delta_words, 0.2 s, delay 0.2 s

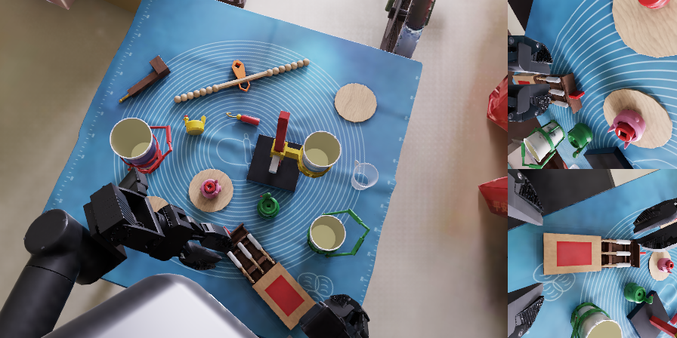R 95 897 -30, -33 86 38, 74 0 67, 82. L -66 895 89, 61 77 -18, 68 -39 63, 15. Camera 941, 0 96 28, 100 0 0

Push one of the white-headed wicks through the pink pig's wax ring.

R right 0 tipaway 0 L right 5 down 4 near 1 tipaway 0 close 1
